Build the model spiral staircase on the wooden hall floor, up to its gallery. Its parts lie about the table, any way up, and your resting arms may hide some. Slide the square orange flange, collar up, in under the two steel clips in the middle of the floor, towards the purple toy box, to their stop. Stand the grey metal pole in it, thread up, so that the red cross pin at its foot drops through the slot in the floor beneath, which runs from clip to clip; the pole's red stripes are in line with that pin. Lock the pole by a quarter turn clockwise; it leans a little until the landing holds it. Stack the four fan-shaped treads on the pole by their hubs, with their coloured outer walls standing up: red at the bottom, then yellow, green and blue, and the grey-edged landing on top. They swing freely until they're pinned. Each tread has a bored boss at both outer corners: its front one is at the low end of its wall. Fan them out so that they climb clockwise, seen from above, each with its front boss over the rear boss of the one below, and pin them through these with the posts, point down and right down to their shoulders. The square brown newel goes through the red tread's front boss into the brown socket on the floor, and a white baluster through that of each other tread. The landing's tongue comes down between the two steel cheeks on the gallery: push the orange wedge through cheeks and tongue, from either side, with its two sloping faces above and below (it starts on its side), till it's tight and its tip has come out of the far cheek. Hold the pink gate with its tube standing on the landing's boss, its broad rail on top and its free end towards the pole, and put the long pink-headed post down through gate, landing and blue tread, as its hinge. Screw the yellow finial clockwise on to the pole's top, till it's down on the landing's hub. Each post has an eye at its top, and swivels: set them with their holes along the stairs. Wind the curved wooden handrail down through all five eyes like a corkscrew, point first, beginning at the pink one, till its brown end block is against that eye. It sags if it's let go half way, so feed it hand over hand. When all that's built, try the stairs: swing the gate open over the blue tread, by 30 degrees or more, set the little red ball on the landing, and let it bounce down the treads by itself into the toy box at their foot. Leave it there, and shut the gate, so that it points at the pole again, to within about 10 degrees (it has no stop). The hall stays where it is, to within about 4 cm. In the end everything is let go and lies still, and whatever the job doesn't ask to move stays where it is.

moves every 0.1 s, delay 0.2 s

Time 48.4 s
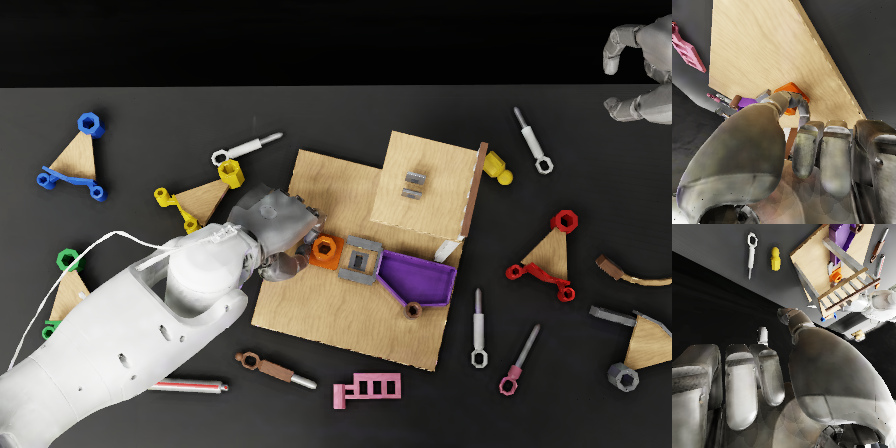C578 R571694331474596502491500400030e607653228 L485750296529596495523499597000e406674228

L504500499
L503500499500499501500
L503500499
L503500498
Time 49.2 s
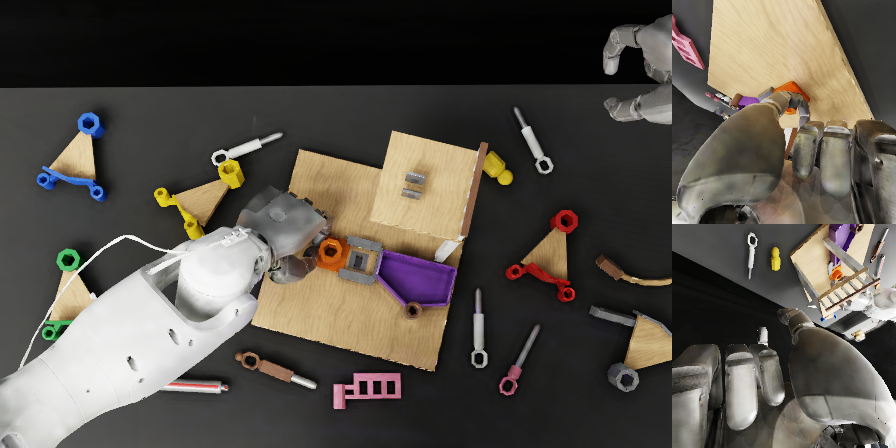C578 R571694331474596502491500400030e607653228 L488750296528596495522499597000e407675228

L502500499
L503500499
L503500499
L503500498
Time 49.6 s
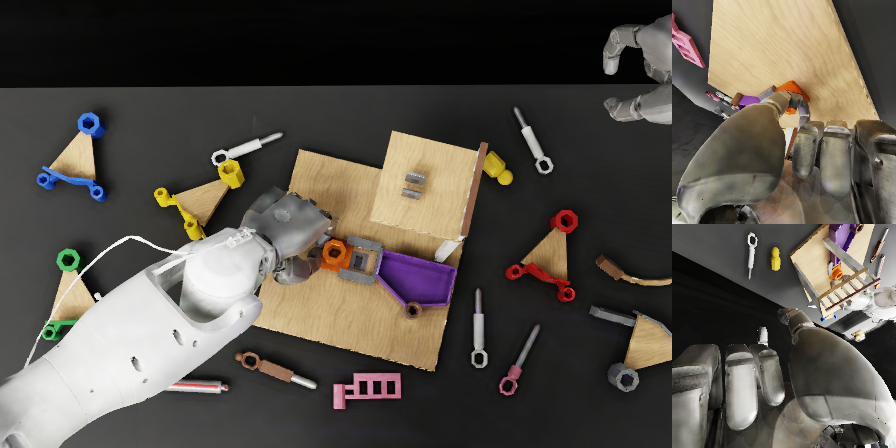C578 R571694331474596502491500400030e607653228 L489750295528596495522499597000e408675229

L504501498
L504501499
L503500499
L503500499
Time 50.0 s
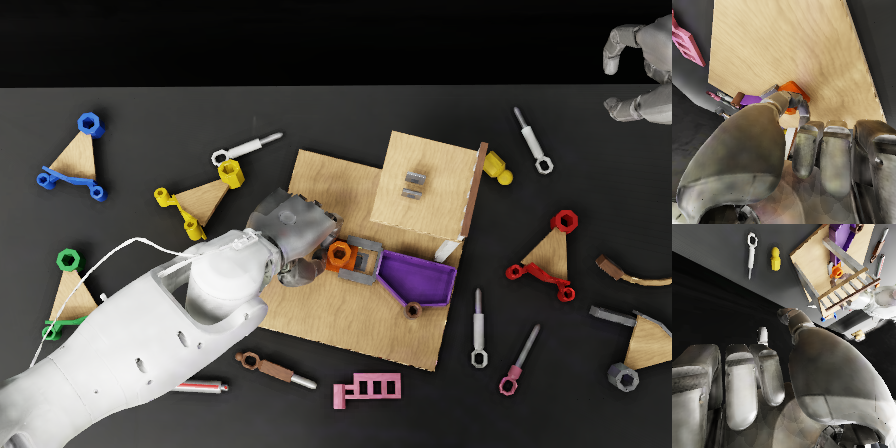C578 R571694331474596502491500400030e607653228 L491750295528596495522499597000e409675229

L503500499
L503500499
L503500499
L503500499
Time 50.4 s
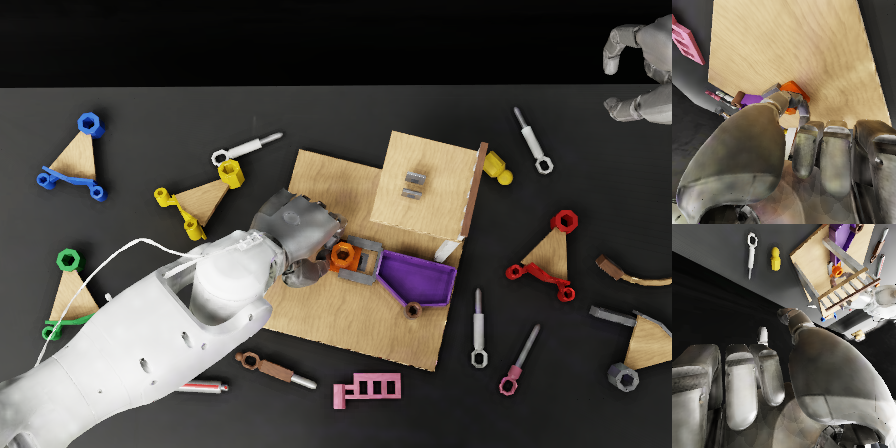C578 R571694331474596502491500400030e607653228 L492750294528596495522499597000e409676229

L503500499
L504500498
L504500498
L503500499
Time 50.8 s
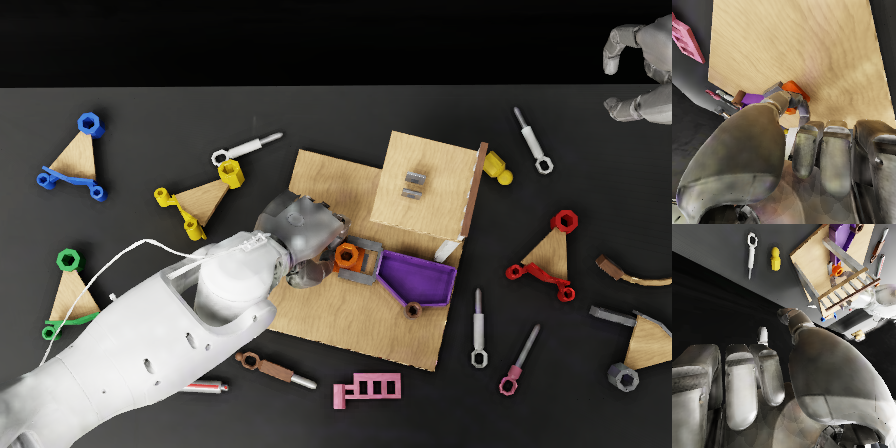C578 R571694331474596502491500400030e607653228 L494750294528596495522499597000e410676229

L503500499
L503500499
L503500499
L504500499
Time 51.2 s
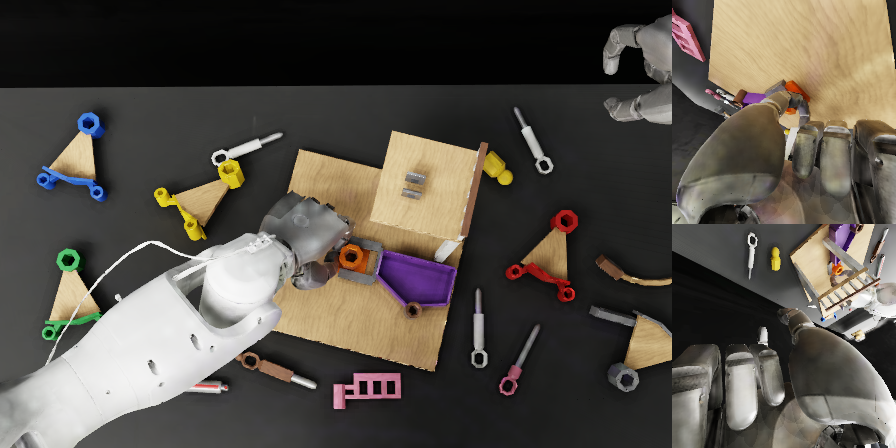C578 R571694331474596502491500400030e607653228 L495750294528596495522499597000e411676229

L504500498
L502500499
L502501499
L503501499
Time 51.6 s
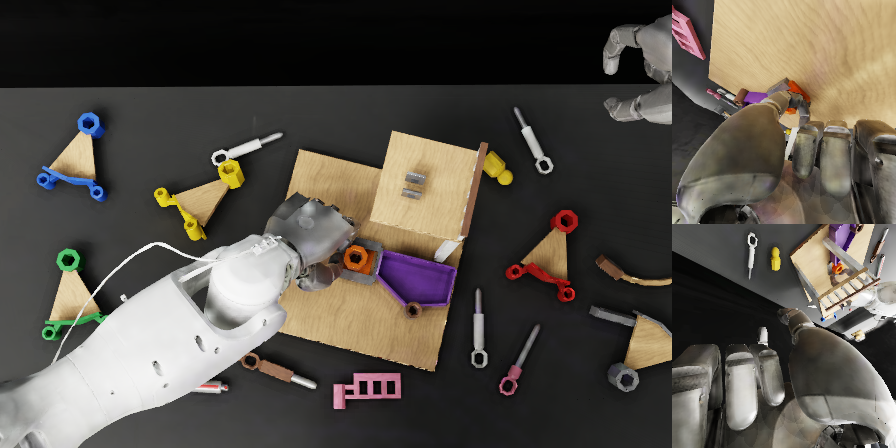C578 R571694331474596502491500400030e607653228 L496749293528596495522499597000e411677230

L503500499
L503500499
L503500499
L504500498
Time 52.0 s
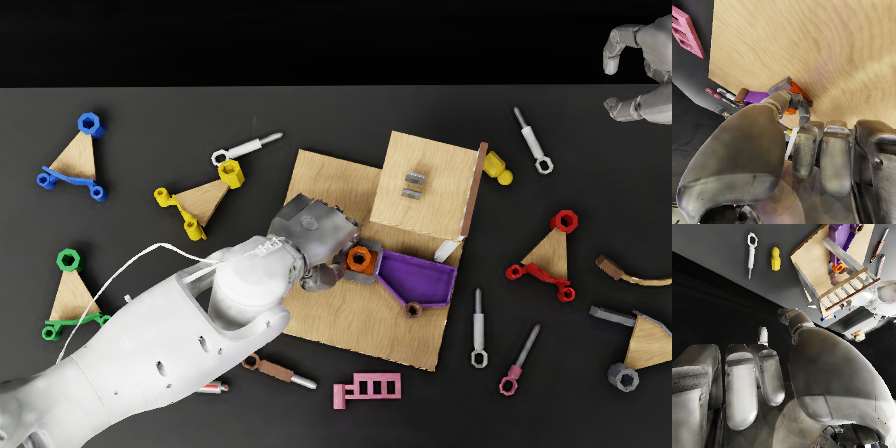C578 R571694331474596502491500400030e607653228 L497750293528596495522499598000e412677230

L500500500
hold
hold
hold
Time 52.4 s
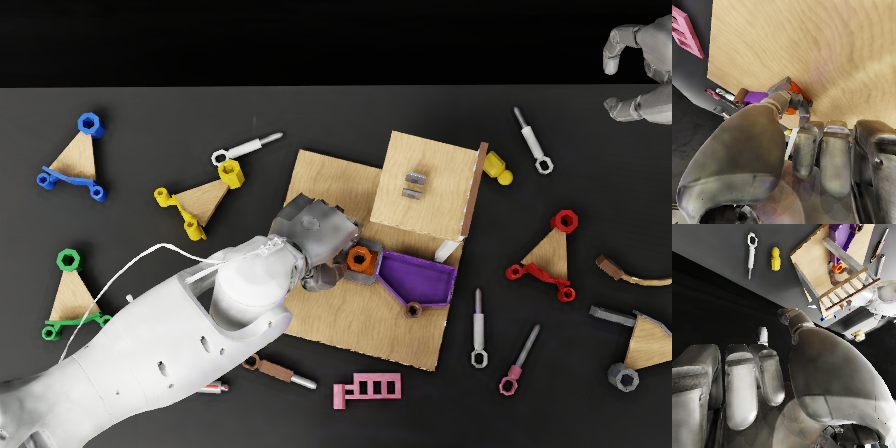C578 R571694331474596502491500400030e607653228 L497750293528596495522499597000e412677230

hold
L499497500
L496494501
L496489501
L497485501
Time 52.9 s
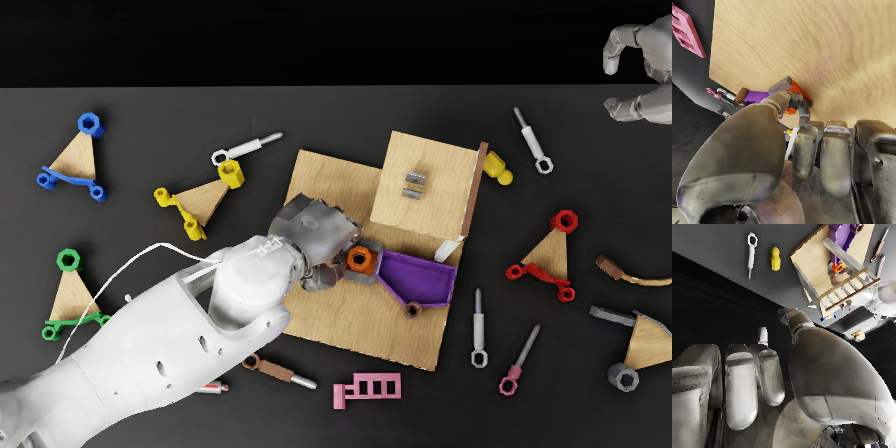C578 R571694331474596502491500400030e607653228 L497749293528596495523499597000e411676230

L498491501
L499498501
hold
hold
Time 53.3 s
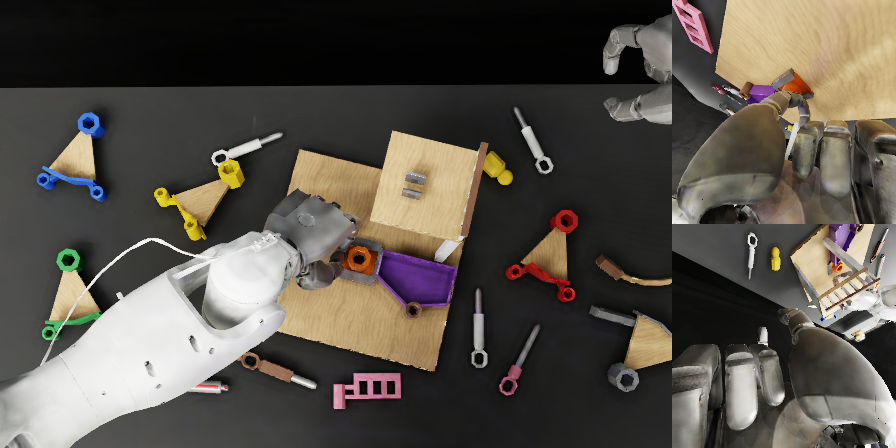C578 R571694331474596502491500400030e607653228 L496745293528596495523499597000e409676229

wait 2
L498501498500499500500e499502497
L495502492498497498500e495506488
L489503484496496496500e490510477
L481504477495494496500e485511467
L472504474495493496500e481510459
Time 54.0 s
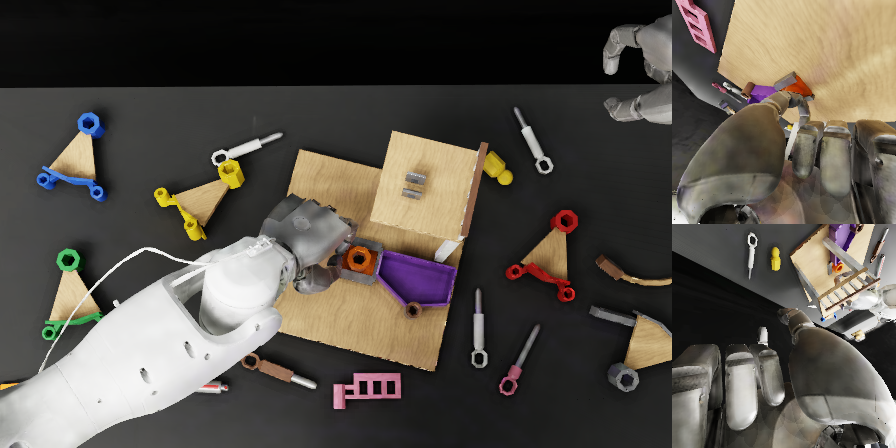C578 R571694331474596502491500400030e607653228 L493745289533594493517501598000e406678221

L463503473495492498500e479506454
L457502472496492500500e479501452
L454500473497493502500e479495453
L454498473497495504500e480489458
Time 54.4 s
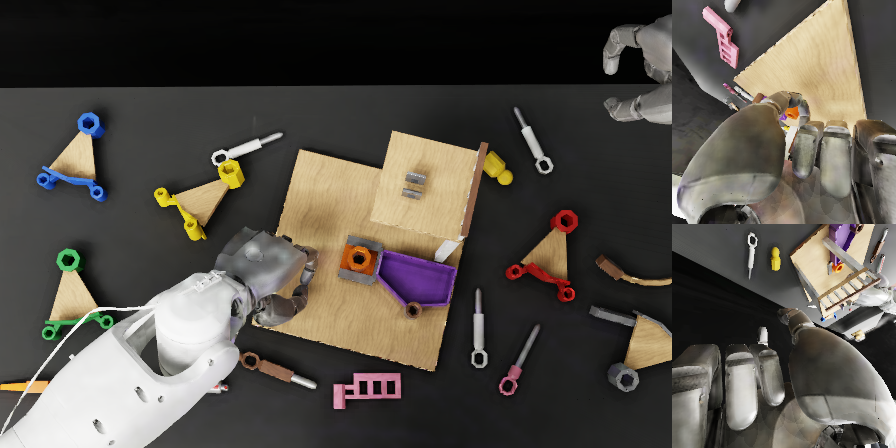C578 R571694331474596502491500400030e607653228 L479745280537593492507506600000e399680206

L458496476499497505500e482486464
L465495480500498505500e486485471
L474496484499499504500e489487480
L485498490499500503500e494492489
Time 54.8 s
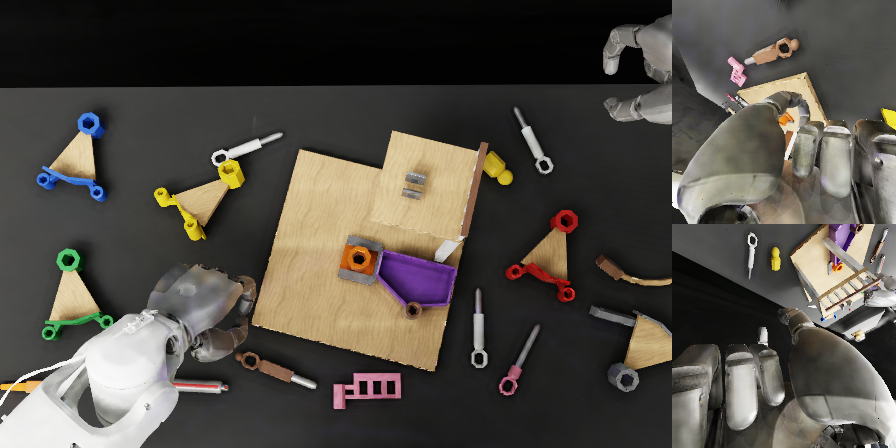C578 R571694331474596502491500400030e607653228 L461742270531595493500508600000e392676191

L495499496e498497496
hold
hold
hold
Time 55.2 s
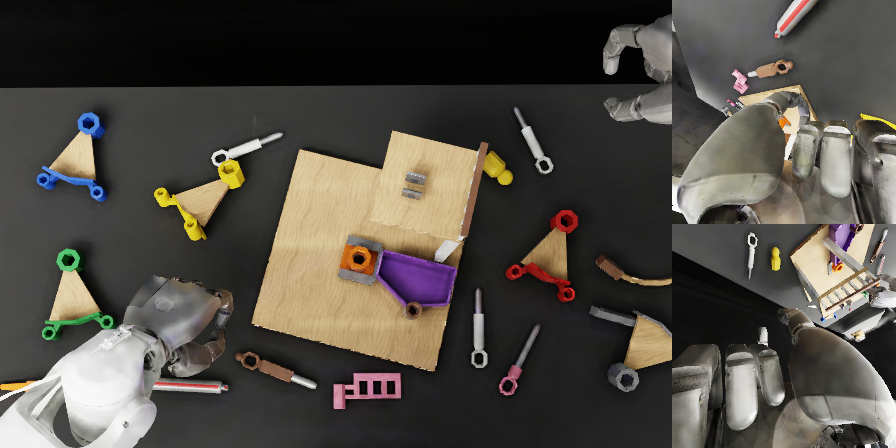C578 R571694331474596502491500400030e607653228 L458741268529595492500509600000e389673187

hold
L494502498500500501500e498497497
L479507491500499504500e493490491
L464511482500499507500e488480485
L454512476499500510500e485472484
L452510474499502512500e484468486
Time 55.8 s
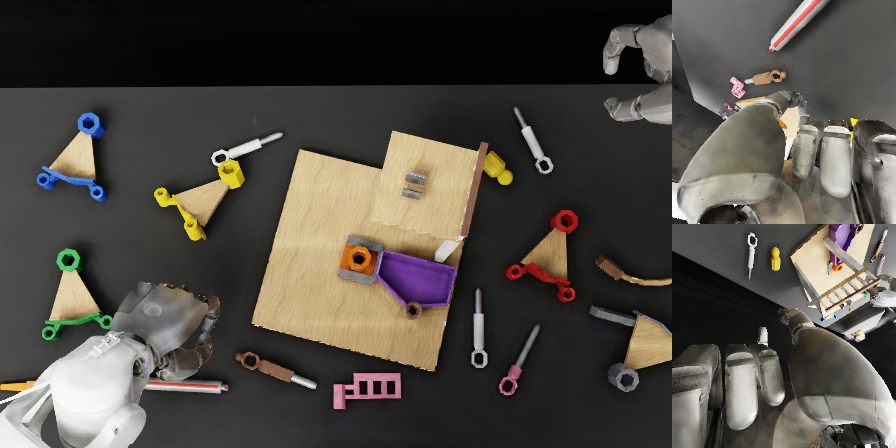C578 R571694331474596502491500400030e607653228 L449744264523597493498508600000e386668184

L457506474500504512500e485466491
L466504477500506510500e487468496
L476502483499506507500e491475501
L488501490499504504500e495485502
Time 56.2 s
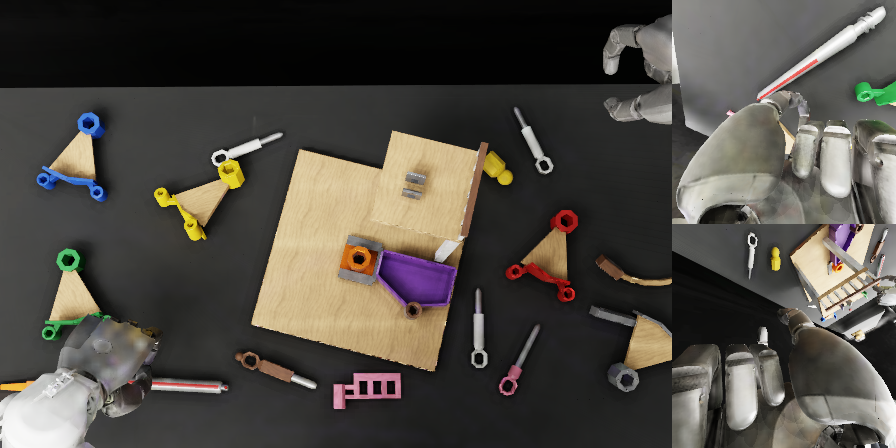C578 R571694331474596502491500400030e607653228 L430746254506600492502508600000e381656180

L496501495e498495501
L500500499
hold
hold
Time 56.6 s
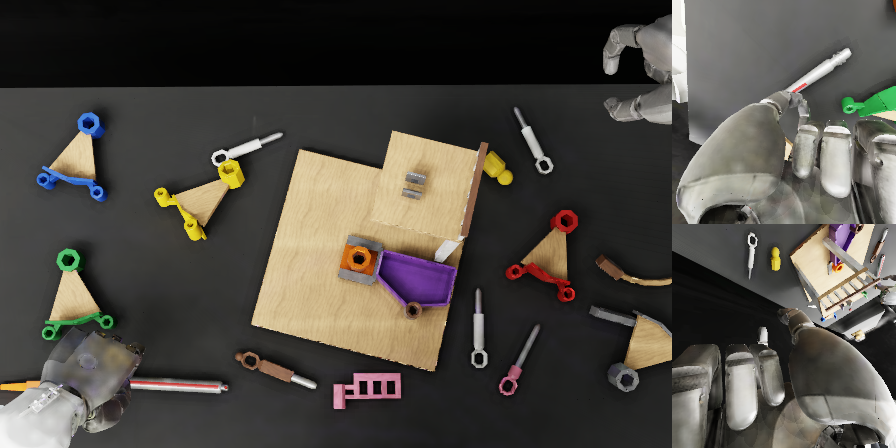C578 R571694331474596502491500400030e607653228 L427746252502600491505509599000e379651180

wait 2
L500500500500500500540
L500500500500500500540
L500500500500500500526
L500500500500500500506
hold
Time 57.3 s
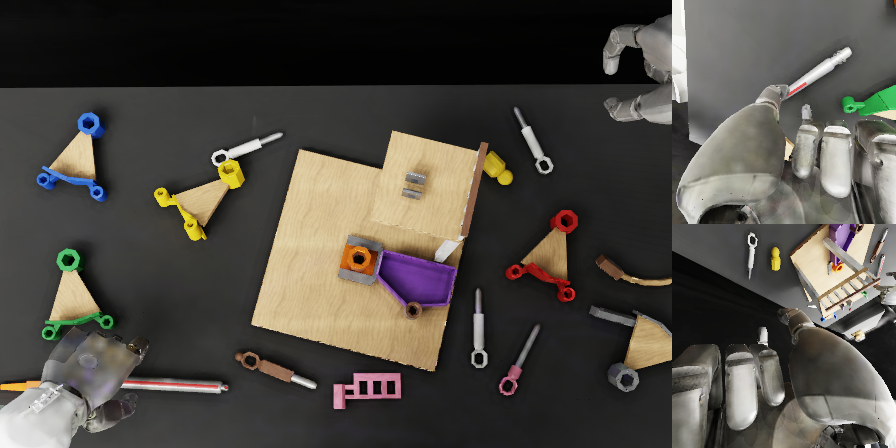C578 R571694331474596502491500400030e607653228 L427746252502600491505509599038e379651180

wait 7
L499501500
L499503500
L500503499
L500503499500500499491
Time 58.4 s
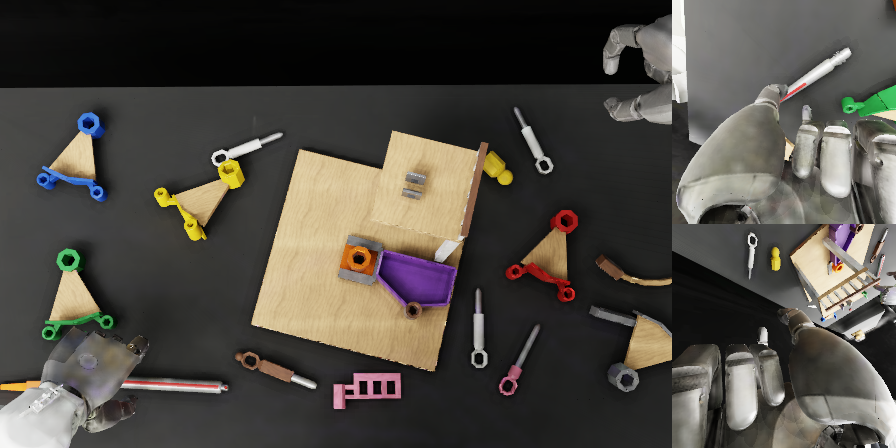C578 R571694331474596502491500400030e607653228 L427747252502600491505509599039e379652180

L499504500500500499491
L500504500
L500503500e499498505
L499503500e498497506
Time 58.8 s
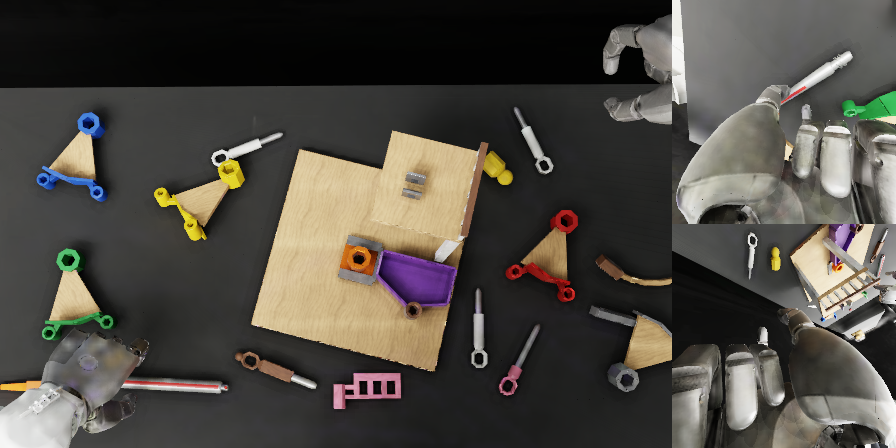C578 R571694331474596502491500400030e607653228 L427749251503600491505509599033e379652180

L499501501
L500502500501500500495
L499503500501500500495
L499504500
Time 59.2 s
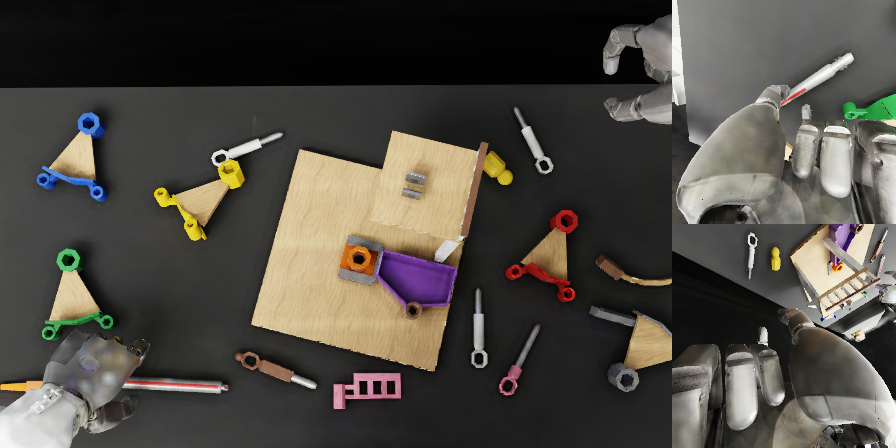C578 R571694331474596502491500400030e607653228 L427750251502600492505508600030e379652181

L500504499
L500502499
L500502500e499498505
L499504500e499499505
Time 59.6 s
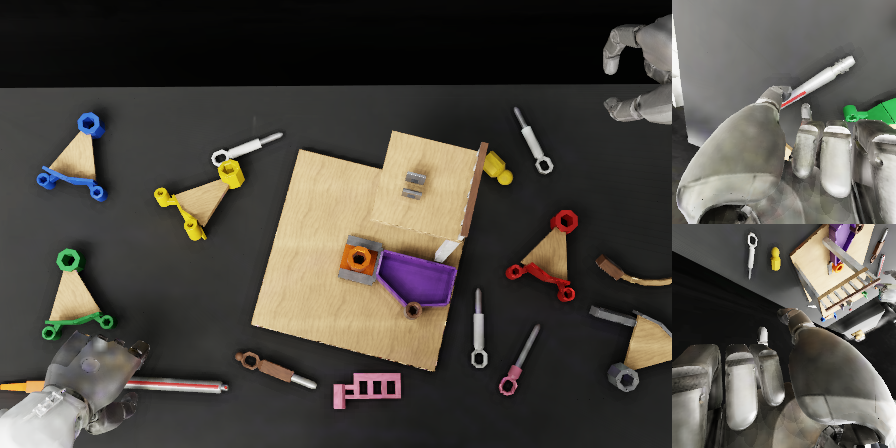C578 R571694331474596502491500400030e607653228 L427751251502600492505508600028e380653181

L498503501
L500503500
L500502500
L500502500
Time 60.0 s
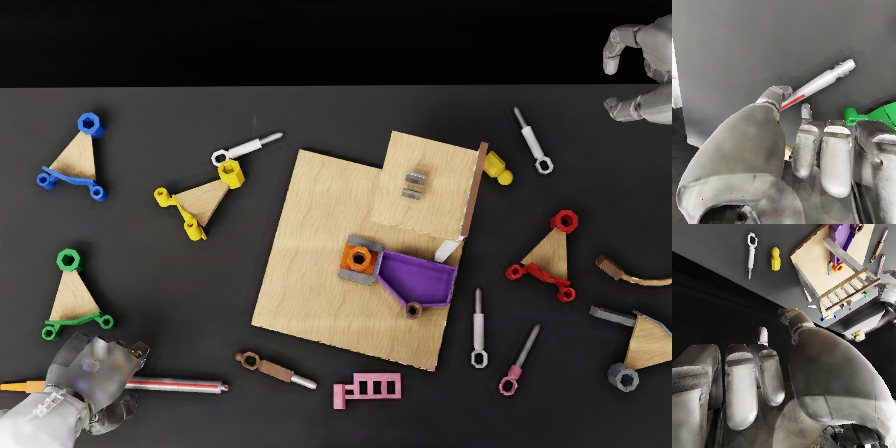C578 R571694331474596502491500400030e607653228 L426752251502600492505508600028e380654181

L500503500
L500504499
L500503499e499498505
L500502500e499498506
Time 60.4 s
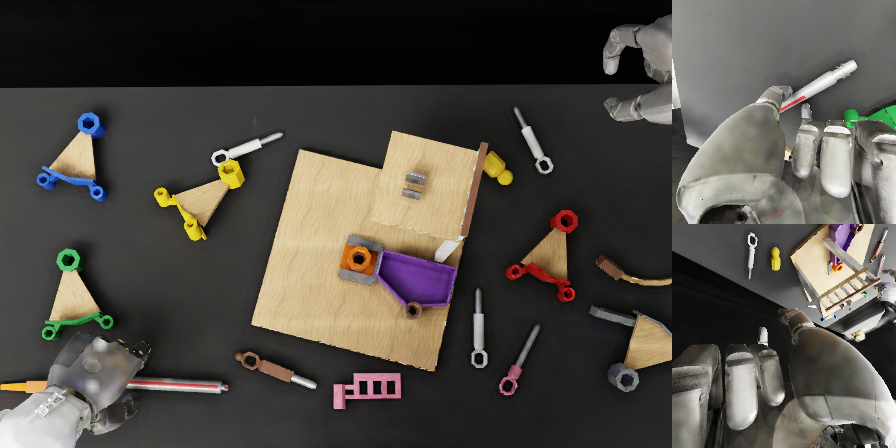C578 R571694331474596502491500400030e607653228 L426754251502600492505508600028e380655181

L498502502
L500503500
L500500500
L500500500
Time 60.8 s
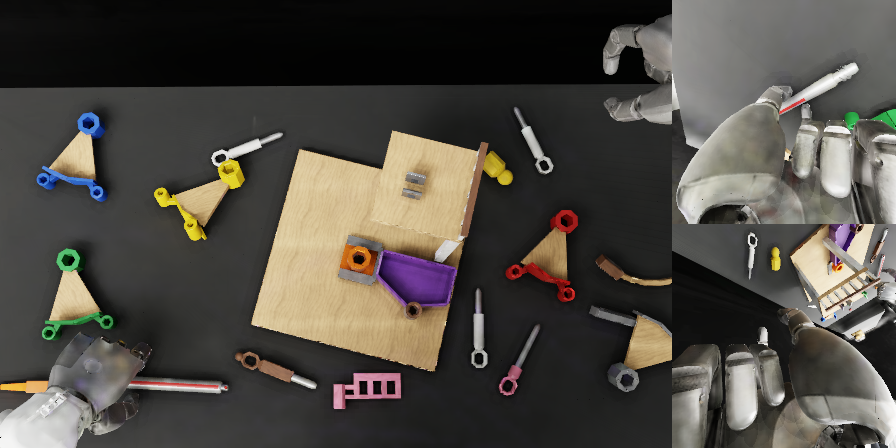C578 R571694331474596502491500400030e607653228 L426754251502600492505507600027e380655182

hold
L500499500
L499499499
hold
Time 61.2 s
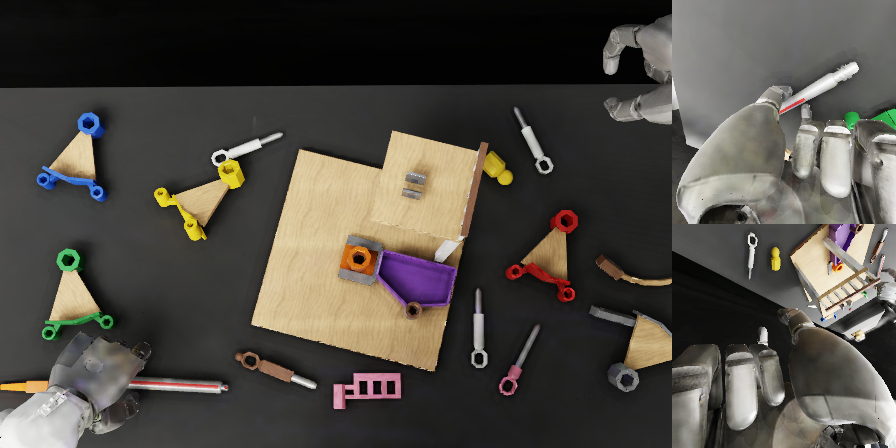C578 R571694331474596502491500400030e607653228 L426754251502600492505508600027e380655182

hold
L500499500500500500474
L500499500500500500474
L500500500500500500491
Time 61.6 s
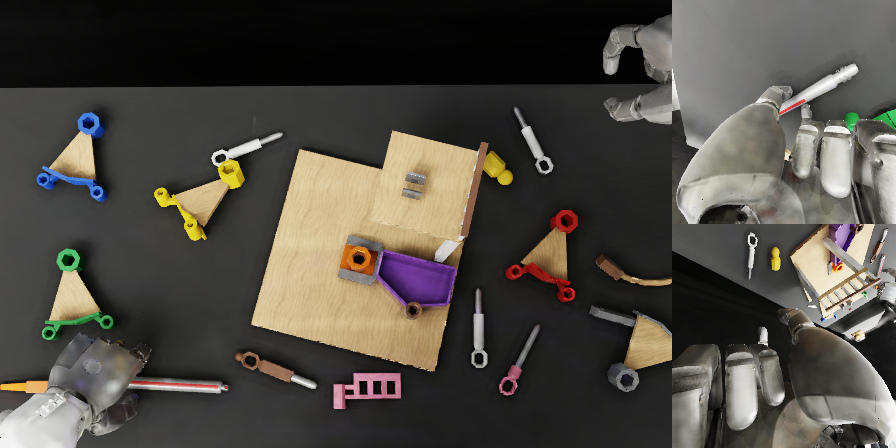C578 R571694331474596502491500400030e607653228 L426754251502600492505508600013e380654182

L500500500500500500491
L500500500500500500491
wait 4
L500494500
L500487500
L500470500
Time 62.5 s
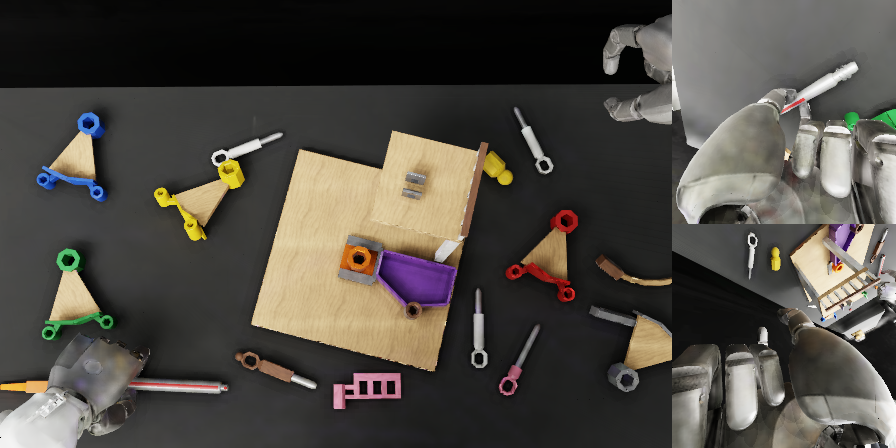C578 R571694331474596502491500400030e607653228 L426753251502600492505508600013e379649185

L500455500
L499462499
L498472499
L498485501
